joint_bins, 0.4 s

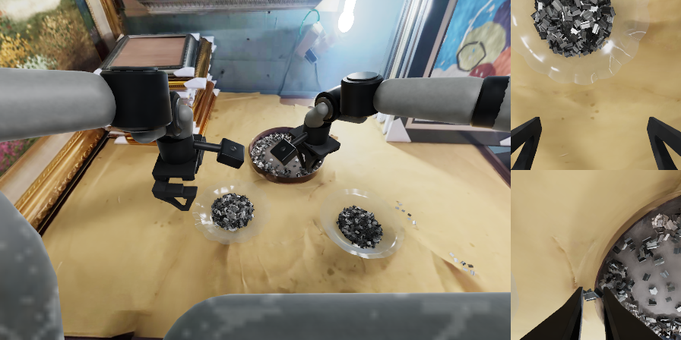R joints -67 37 -73 -96 -13 16 -74, 502 -77 70, -1 0 -100, 82 57 -1, 16. L joints -71 72 -75 -136 2 54 -65, 381 184 136, 1 1 -100, -100 1 -1, 89. Torso joints 520. Base. Camera 64 59 511, 69 -1 -72, -1 -100 1

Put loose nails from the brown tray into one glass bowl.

120 168 109 85 134 133 142 18 114 124 114 136 139 123 136 252 128 128 128 128
